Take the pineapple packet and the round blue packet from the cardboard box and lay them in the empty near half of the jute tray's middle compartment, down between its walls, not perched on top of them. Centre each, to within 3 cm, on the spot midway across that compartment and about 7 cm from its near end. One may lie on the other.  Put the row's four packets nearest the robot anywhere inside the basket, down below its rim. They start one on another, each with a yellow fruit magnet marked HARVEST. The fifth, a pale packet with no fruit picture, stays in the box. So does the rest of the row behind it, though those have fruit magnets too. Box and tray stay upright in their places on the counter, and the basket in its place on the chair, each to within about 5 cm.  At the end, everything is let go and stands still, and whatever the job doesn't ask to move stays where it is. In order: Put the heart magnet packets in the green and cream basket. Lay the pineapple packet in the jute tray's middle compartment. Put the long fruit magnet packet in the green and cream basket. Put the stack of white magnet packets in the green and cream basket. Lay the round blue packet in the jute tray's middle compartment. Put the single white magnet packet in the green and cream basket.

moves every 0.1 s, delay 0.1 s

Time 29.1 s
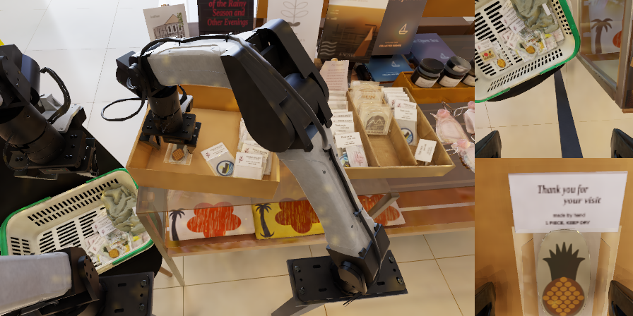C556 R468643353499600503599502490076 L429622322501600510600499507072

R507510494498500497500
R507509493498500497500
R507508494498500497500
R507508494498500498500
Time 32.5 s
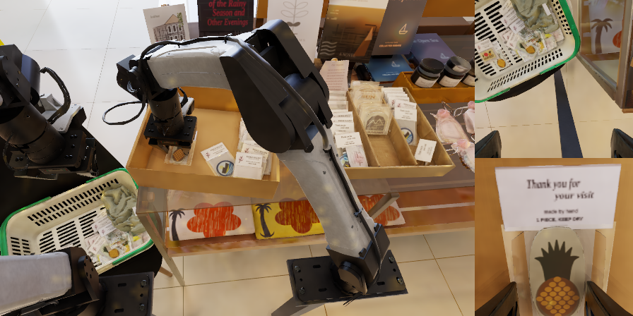C556 R471643350503600500599497490045 L429622322501600510600499507072

R506434502
R509428503502499503500
R510427503503499503500
R523432503503499503500
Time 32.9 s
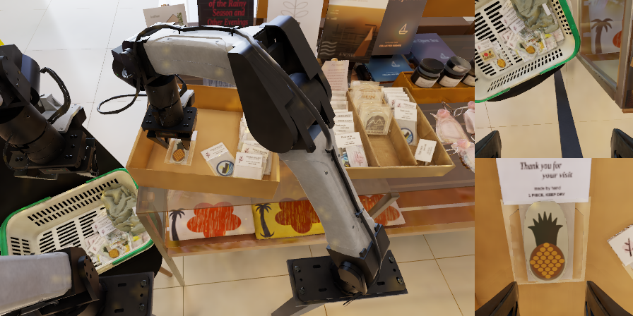C556 R471634350503600498599496490045 L429622322501600510600499507072

R536439501502498502500
R547450500501497502500 L512495504501500500500
R553462498501496501500 L524490509503500500500
R553472497501494501500 L535487513504500501500
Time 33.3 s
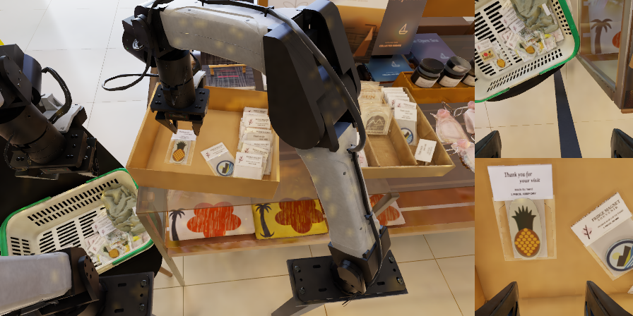C556 R482622350503600498599497489045 L432622322501599510600499505072

R548477498501493502500 L538484515505498501500
R543477502503493504500 L538484516505496500500
R541477505504493505500 L537483518506495500500
R540476506505493505500 L537485517506495499500
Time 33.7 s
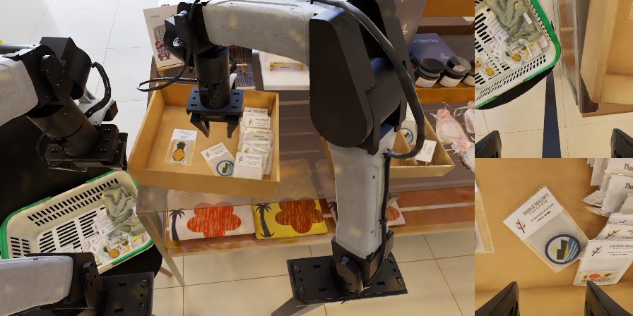C556 R496622348506600493599494491045 L444620325501599513600499502072

R540477506506493505500 L538487517506496499500
R541478505506492505500 L539490517505496499500
R542479505505492505500 L540492518505497499500
R541480505505492505500 L541495520505497499500
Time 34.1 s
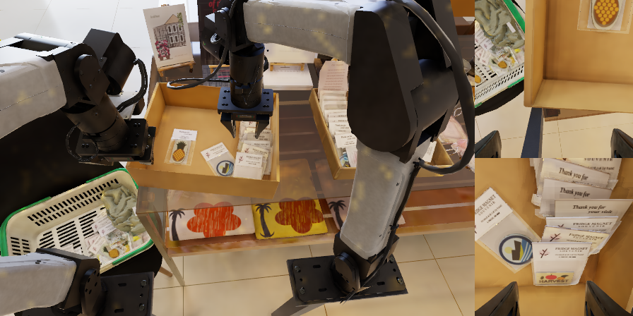C556 R512621347505599491600495494045 L459617327502599516600498500072

R541481505505492504500 L542496521506498498500
R541481503505492504500 L543496522506498498500
R542481503506492504500 L544495522507499497500
R543482503506492504500 L546495522507499497500
